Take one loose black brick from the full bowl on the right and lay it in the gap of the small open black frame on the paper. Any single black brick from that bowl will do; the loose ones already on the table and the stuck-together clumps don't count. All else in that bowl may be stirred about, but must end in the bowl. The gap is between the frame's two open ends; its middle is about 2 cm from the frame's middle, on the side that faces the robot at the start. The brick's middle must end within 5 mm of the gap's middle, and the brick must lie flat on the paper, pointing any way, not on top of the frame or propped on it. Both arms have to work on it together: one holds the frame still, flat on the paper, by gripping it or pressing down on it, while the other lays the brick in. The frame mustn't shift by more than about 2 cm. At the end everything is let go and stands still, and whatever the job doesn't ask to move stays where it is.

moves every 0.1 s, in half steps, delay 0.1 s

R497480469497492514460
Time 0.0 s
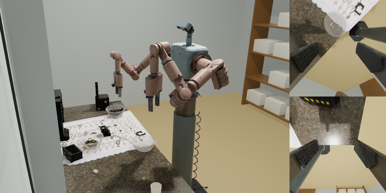C520 R442694787499600500465500594082e477660821 L512645598501600503543497590082e549615572

R493462438495482526460 L497496501
R492454423493478530460 L497496501
R492454424493480530465e460438545
R490452422493480531481e428368610
R490452439497474531493
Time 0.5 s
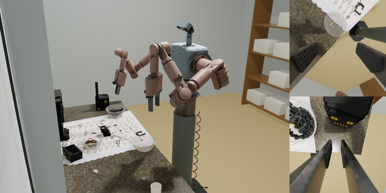C520 R440685770478597493455496589019e474656820 L512645598501600503543497590082e549615572

R491470473500484517500
R490488503502496505500
R496498505
hold
hold
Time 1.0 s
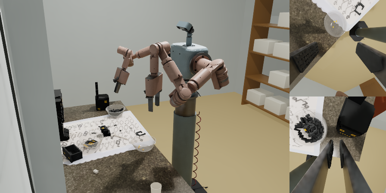C520 R439679762467594488446491583013e464634833 L512645598501600503543497590082e549615572

hold
R494512487499500502500e501504496
R479538452496498511500e502514482
R465566415494492521500e506526466
R463580391496484528500e508532454
R475582382495478530500e508532450
R487564397494476528500e509526459
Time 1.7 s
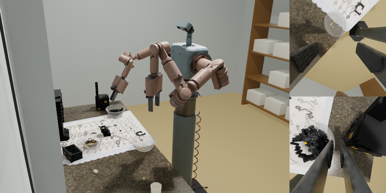C520 R431692744452586482442484580013e465638827 L512645598501600503543497590082e549615572

R498542431498482518500e506518472
R502518471500492506500e503508486
R501504496
hold
hold
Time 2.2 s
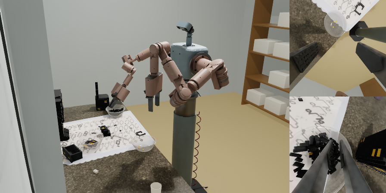C520 R430699732445580475436479574013e466641822 L512645598501600503543497590082e549615572

hold
L496504505502502501500e500502500
L489520517506508500500e503512499
L481540535515516501500e507526498
L473558552520522503500e511538498
L468572565526526505500e515548499
L464582576529530508500e520556499
